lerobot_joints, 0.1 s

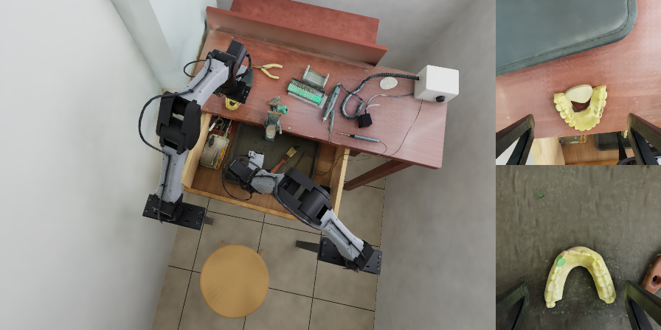R joints 66 146 82 -13 20 58, 237 77 -142, 39 5 -92, 10 -99 -1, 87. L joints -11 132 110 -61 0 -4, 465 219 52, 11 -2 -99, -13 -99 0, 91. Camera -6 45 962, 24 6 -97, 23 -97 0
{"right_j1.pos": 65.8, "right_j2.pos": 146.3, "right_j3.pos": 82.0, "right_j4.pos": -13.4, "right_j5.pos": 20.1, "right_j6.pos": 57.7, "right_grip.pos": 89, "left_j1.pos": -11.1, "left_j2.pos": 132.2, "left_j3.pos": 110.0, "left_j4.pos": -61.4, "left_j5.pos": -0.3, "left_j6.pos": -3.8, "left_grip.pos": 92}

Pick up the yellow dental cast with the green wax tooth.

{"right_j1.pos": 66.0, "right_j2.pos": 146.3, "right_j3.pos": 80.6, "right_j4.pos": -12.5, "right_j5.pos": 20.6, "right_j6.pos": 57.4, "right_grip.pos": 88, "left_j1.pos": -11.0, "left_j2.pos": 129.7, "left_j3.pos": 111.3, "left_j4.pos": -61.7, "left_j5.pos": -0.2, "left_j6.pos": -3.8, "left_grip.pos": 92}
